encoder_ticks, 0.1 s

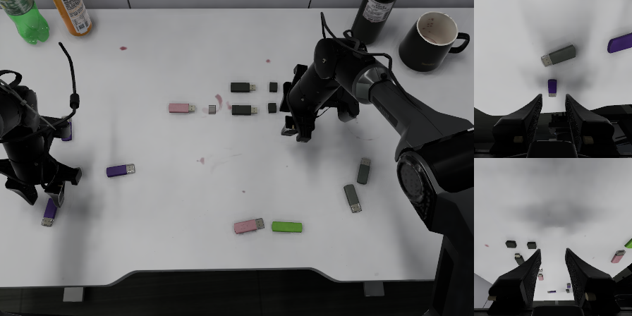R joints 21 125 -89 16 56 102, 394 -115 55, 0 25 -97, -100 1 1, 42. L joints 1 107 -57 3 64 7, 242 321 49, -35 4 -94, -13 -99 0, 41. Camera 0 -1 852, 37 -2 -93, 0 -100 2
2285,3469,1038,2224,2686,3208,42,2065,3268,1397,2081,2771,2127,41

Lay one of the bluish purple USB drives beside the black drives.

2285,3469,1038,2225,2686,3208,42,2068,3284,1404,2083,2741,2141,42
